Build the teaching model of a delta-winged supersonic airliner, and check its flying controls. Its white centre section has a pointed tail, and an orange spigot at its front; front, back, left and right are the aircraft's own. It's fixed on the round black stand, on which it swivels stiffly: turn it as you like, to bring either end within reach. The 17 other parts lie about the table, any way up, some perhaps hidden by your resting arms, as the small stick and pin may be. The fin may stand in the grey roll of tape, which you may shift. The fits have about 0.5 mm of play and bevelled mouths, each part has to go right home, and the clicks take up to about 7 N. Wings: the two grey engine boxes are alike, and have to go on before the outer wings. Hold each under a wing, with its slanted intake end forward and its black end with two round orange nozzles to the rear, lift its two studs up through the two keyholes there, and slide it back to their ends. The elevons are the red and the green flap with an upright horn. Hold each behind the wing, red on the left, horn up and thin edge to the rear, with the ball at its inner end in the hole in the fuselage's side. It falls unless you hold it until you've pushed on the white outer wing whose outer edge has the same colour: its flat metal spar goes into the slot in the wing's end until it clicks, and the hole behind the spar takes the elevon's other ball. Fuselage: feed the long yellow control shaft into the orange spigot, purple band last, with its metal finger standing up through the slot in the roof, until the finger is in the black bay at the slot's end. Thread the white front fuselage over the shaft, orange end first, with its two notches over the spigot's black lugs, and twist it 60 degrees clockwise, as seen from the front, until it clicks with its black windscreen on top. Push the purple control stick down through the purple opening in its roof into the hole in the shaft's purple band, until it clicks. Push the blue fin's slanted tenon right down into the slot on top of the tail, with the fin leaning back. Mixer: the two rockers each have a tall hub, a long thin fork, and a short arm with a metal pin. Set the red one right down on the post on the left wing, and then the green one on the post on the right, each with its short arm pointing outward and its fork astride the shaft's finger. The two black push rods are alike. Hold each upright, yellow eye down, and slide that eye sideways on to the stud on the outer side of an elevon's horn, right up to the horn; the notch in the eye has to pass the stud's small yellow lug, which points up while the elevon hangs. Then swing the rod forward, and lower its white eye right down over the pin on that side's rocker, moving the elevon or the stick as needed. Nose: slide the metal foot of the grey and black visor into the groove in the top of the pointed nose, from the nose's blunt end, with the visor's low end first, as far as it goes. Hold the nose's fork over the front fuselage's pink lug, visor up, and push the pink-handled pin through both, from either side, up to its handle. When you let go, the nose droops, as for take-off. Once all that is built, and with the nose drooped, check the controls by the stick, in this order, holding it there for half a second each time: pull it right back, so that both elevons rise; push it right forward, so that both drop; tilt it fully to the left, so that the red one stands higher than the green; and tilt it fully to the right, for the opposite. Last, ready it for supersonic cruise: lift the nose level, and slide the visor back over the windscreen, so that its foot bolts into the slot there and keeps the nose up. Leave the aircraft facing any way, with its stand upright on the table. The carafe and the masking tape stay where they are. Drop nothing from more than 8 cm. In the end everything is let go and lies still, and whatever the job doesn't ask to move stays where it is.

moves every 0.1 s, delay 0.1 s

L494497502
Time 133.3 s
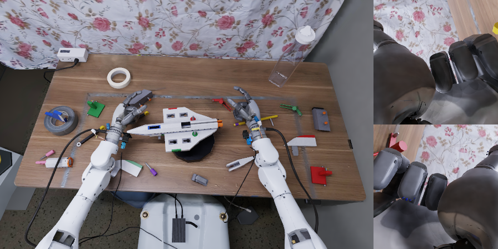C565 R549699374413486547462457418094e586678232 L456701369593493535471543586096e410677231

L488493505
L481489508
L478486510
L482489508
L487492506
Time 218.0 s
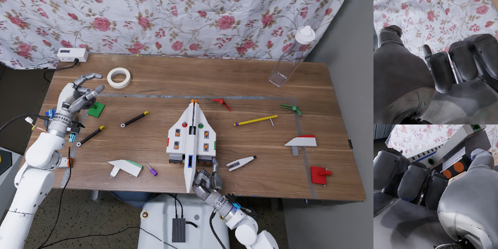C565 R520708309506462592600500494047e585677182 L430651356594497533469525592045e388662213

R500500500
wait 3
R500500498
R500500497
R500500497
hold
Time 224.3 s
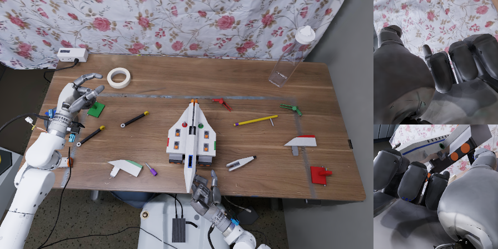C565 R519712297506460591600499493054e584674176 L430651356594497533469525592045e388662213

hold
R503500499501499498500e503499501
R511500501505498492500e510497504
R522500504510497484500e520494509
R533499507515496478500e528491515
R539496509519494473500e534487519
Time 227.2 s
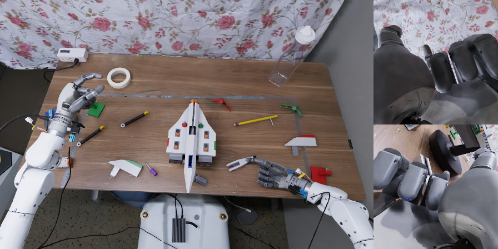C565 R570711309403482514512406467055e617651199 L430651356594497533469525592045e388662213

R516492510509495489500e504493505
R506495505504498496500e502497502
R502499502
hold
hold
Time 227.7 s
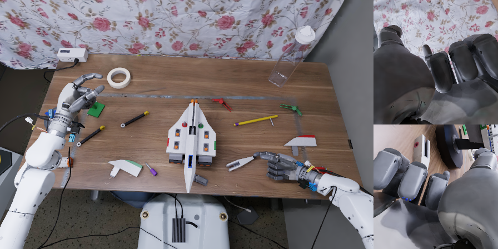C565 R574709312401491509504408461055e619649201 L430651356594497533469525592045e388662213

hold
R501500501e500500500
R504503502502500497500e500500500
R508507503503499493500e500499501
R512510505504499489500e501499502
R516512508506498486500e501499503
R520512511508497484500e501499504
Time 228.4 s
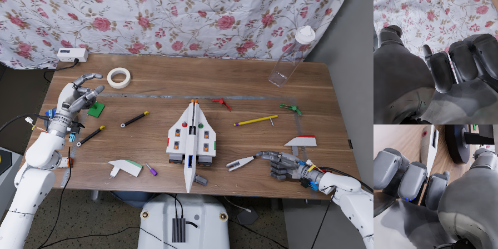C565 R579714313400506507491411455055e619649202 L430651356594497533469525592045e388662213

R524512513509497482500e501498505
R527513514509496480500e501498505
R530512515510495478500e501498505
R532509518512495477500e501498505
R533506518512493476500e502497505
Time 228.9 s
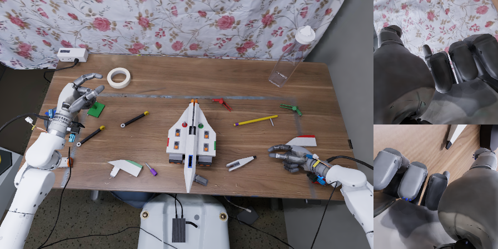C565 R594720320410543504464429439055e620648204 L430651356594497533469525592045e388662213

R534504518512492475500e502497506
R535500519512491474500e502497506
R533498519512490474500e502497506
R532495519512489474500e502496506
R530493518511488474500e502496506
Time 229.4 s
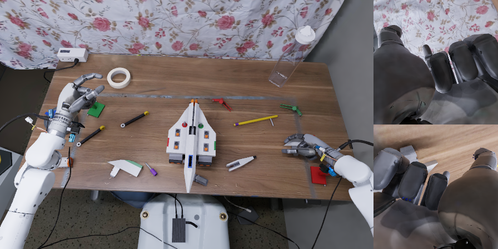C565 R612721329440580503450466420055e620646207 L430651356594497533469525592045e388662213

R528492516510487474500e501497506
R525492515509487475500e501497506
R523491513508487477500e502496506
R522492511506486477500e502496506
R520494509505486478500e501497506
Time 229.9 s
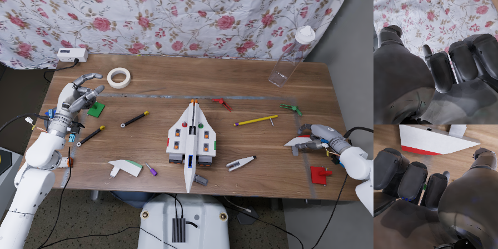C565 R626718335482598506464499407055e621644210 L430651356594497533469525592045e388662213

R518494508504487480500e501497505
R517495506503488482500e501497504
R515496504502489483500e501497504
R514498502501490485500e501497503
R512498501500491487500e501497503
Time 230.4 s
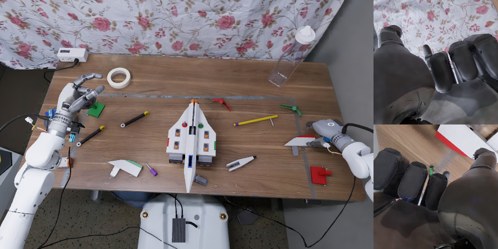C565 R635716337514599509487511401055e622643212 L430651356594497533469525592045e388662213

R511498501500493489500e501498503
R508499501500494491500e501498502
R506500500500496494500e500499502
R504500500500498497500e500499501
Re500500501
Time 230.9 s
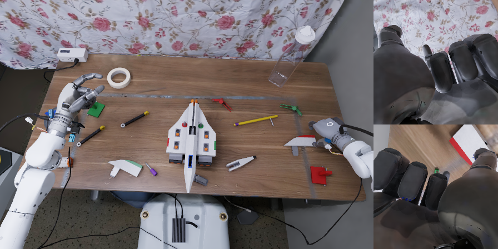C565 R639716337527596511498512401055e622642213 L430651356594497533469525592045e388662213

hold
hold
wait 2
R501508501500500499514
R502516501500500499514
R501519500499500501508
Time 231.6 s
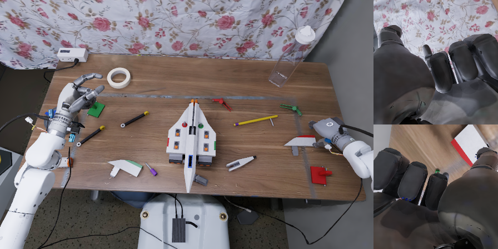C565 R639718338528595511498512401067e622643214 L430651356594497533469525592045e388662213

R501516500
R500507501
R499503501
hold
hold
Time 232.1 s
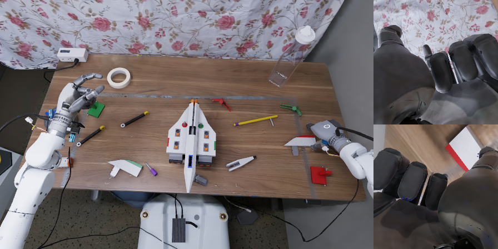C565 R640722338527596510498511401068e621644215 L430651356594497533469525592045e388662213

hold
hold
R499508500500499499500
R499515501
R501521501
R503522503499500500500
